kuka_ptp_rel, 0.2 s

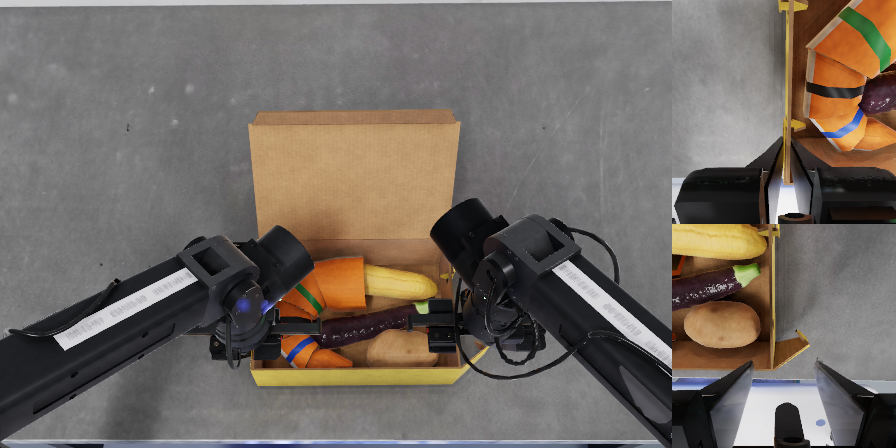R joints 32 86 69 -73 -1 30, 207 -167 110, -2 0 -100, 3 -100 0, 52. L joints -44 94 68 -63 -1 -46, 207 100 68, 0 0 -100, 3 -100 0, 5. Camera -15 -15 848, 46 2 -89, 2 -100 -1

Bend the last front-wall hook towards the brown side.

R: PTP_REL {A1 -0.04, A2 -0.02, A3 -0.29, A4 0.25, A5 0.02, A6 -0.04}
R: GRIP(52.9)
L: GRIP(0.0)
